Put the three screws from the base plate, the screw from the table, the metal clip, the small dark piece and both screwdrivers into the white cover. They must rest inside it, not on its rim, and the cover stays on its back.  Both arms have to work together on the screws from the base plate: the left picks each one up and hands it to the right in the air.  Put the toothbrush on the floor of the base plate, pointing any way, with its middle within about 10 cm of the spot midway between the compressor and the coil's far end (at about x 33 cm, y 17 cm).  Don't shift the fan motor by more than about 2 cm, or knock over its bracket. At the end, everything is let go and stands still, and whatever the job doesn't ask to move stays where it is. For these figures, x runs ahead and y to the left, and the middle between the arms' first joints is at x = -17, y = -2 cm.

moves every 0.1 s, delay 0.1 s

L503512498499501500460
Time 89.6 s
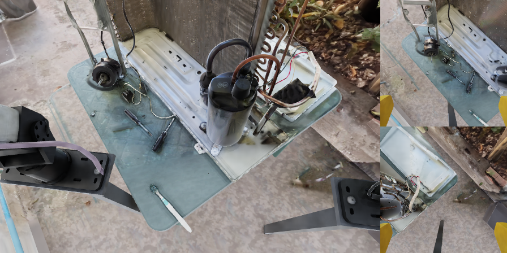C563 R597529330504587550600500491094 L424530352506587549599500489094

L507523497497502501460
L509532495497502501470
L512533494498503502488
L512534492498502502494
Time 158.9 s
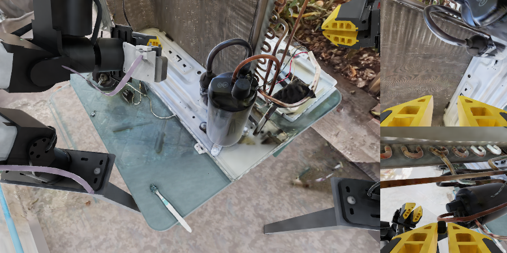C563 R558581341423549540545587481007 L475591339567555550483577438021

R528521514515485488500 L472539499489498509500
R528524515514485487500 L472537499489498509500
R529527514514486487500 L473534501490498508500
R529529513513486486500 L475531503491498508500
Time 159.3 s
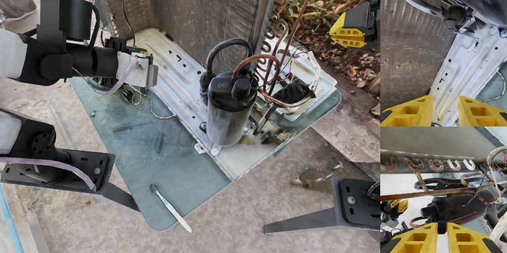C563 R566589346424555534556582494007 L465603341558567546480566428021

R529532512511487487500 L476528506491498507500
R520522507509490490500 L484517504495500504500
R520524506508490491500 L483518503495500504500
R521526507507490491500 L480521503494499505500
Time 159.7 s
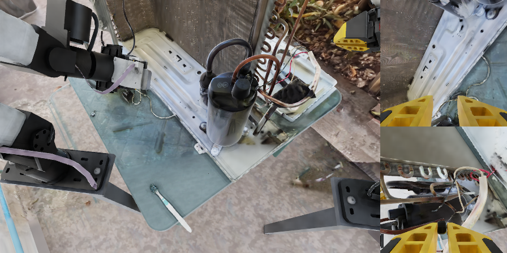C563 R574599350428562530567573509007 L458612343550576542479557421021

R525534509506490490500 L475527504492498506500
R519526503504492492500 L482519502494499504500
R518527503504492492500 L481520502494499505500
R519529506505491491500 L478523503493498506500
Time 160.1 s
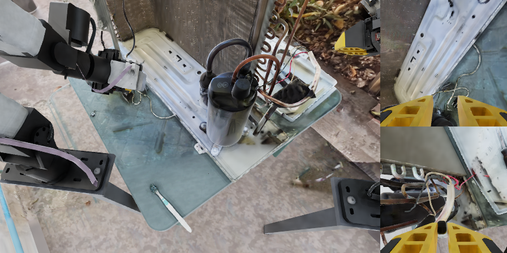C563 R580608354432569527573565519007 L452618346544581538479550416021

R522537508505490490500 L472529503491497507500
R517528503504493493500 L478521499494498506500
R516528504505492492500 L477522500494498507500
R517530506506491490500 L473526501492497508500
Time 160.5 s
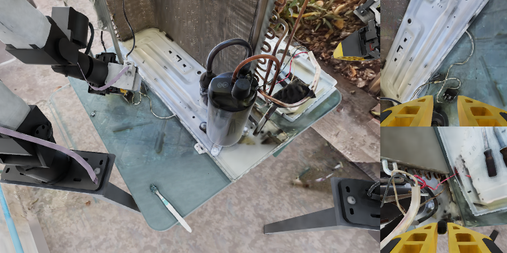C563 R585618357437574523577557527007 L445625348538586533479543412021

R517534507506490489500 L470529501491496508500
R515537504504489489500 L468531500490496509500
R513537504504488488500 L467532500490496509500
R511534504504489489500 L469530499490496509500
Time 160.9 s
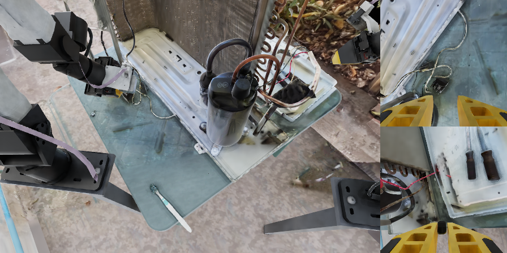C563 R590627360444580523581546537007 L437634351530591527482534408021

R508534503504489488500 L468530497490496509500
R503535503504488488500 L467531497489496509500
R499533502503488489500 L468530496490496508500
R493536500503488489500 L468529496490496509500
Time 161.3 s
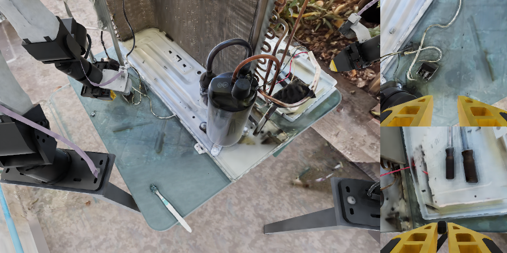C563 R593639364455586522582530549007 L427644354520596520485523404021

R489540501503488488500 L468530494489495509500
R486542499502488489500 L468530494489495509500
R477541494500489489500 L468531492488495509500
R473538494501489488500 L468532492488495509500
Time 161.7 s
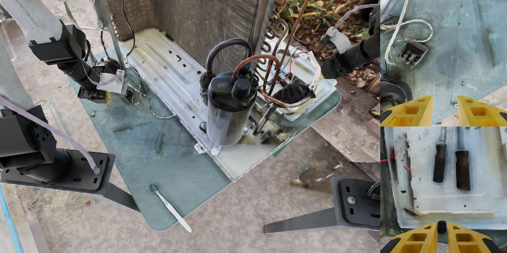C563 R590649367464590524579517559007 L419652356512599513489514402021

R470534493500490489500 L470532491488495509500
R470540484497492491500 L474535489490497507500
R476544478495494493500 L479534488492498505500
R483543476495496495500 L483532485493498503500
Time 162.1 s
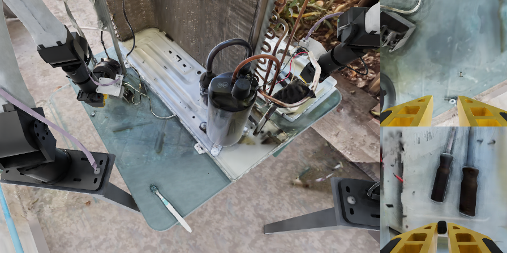C563 R581658371473592527573502568007 L411662357504600504493505400021

R488535479495498496500 L486527485494499502500
R493528483496499498500 L489522487496500501500
R496524487496500500500 L492518489
R498521490497501501500 L494516489
